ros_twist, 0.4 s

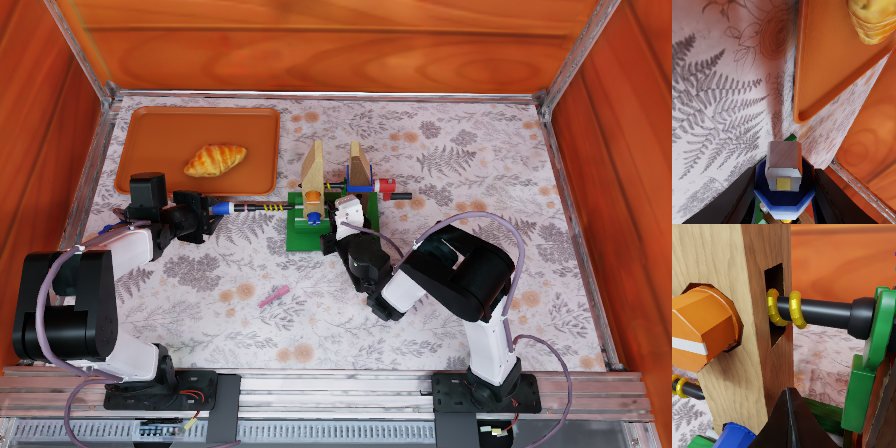R 354 -4 110, 91 40 -8, 40 -92 -2, 0. L 362 236 78, 62 -48 -62, 71 1 70, 27. Camera -146 5 957, 48 -2 -88, 0 -100 3

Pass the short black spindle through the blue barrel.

right_twist: {linear: {x: 0.000, y: 0.000, z: 0.000}, angular: {x: -0.01, y: 0.00, z: 0.00}}
right_gripper: {position: 0.000}
left_twist: {linear: {x: -0.002, y: -0.024, z: -0.010}, angular: {x: -0.07, y: 0.01, z: 0.02}}
left_gripper: {position: 0.000}
